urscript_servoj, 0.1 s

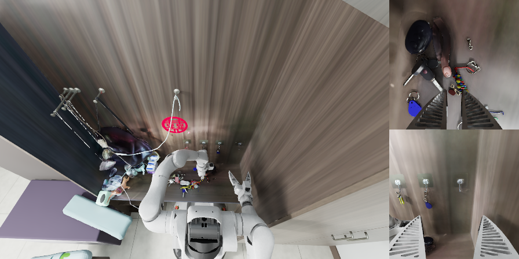R joints -143 5 8 -167 6 -24 6, 360 -258 340, 94 0 -34, -1 -100 -3, 119. L joints -20 -7 140 -65 -93 44 -17, 457 -4 28, -1 0 -100, -98 -21 1, 30. Camera -121 28 1446, 62 2 -79, 3 -100 -1
servoj([-2.4946, 0.0834, 0.1379, -2.9179, 0.0987, -0.4169, 0.1111]) # right
rq_move(3) # right
servoj([-0.3431, -0.1161, 2.4404, -1.1350, -1.6194, 0.7611, -0.2957]) # left
rq_move(192) # left

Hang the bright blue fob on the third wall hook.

servoj([-0.3893, 0.0035, 2.4299, -1.2277, -1.6490, 0.7077, -0.2370]) # left
rq_move(174) # left
